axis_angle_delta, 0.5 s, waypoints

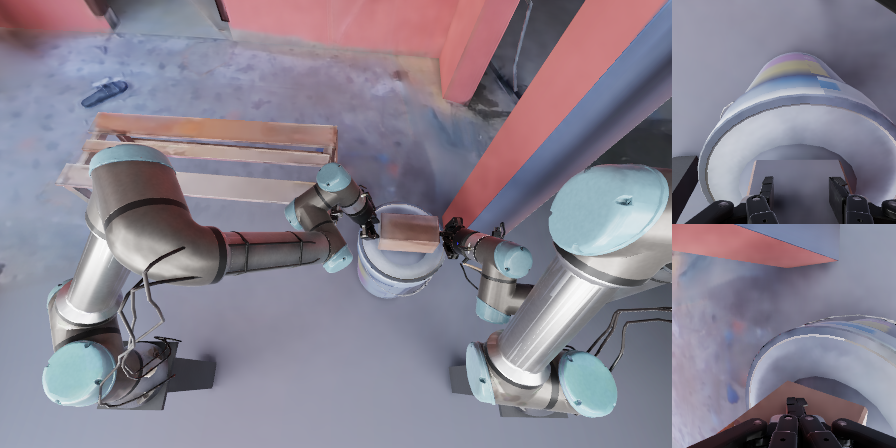R 413 -337 443, 57 21 -80, -82 6 -57, 1. L 432 -131 431, -3 -45 -89, 100 -6 -1, 49. Camera 2 -10 1339, 44 1 -90, 2 -100 0

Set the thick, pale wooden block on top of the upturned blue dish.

right position: 0.0 0.3 -0.6; rotation: 0.75 -0.03 0.66 0.8; gripper: 0.0
left position: -0.1 -0.6 -0.1; rotation: -0.92 -0.16 -0.35 1.0; gripper: 4.9
